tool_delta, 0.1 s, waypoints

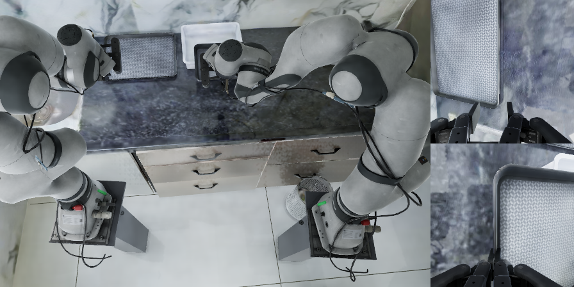R 48 1003 780, -3 91 40, -8 -41 91, 4. L -418 955 789, -4 91 41, 8 41 -91, 40. Camera 1125, 1 90 44, 100 -1 0

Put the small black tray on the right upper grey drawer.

R471508496500501499497 L500500500499500501499
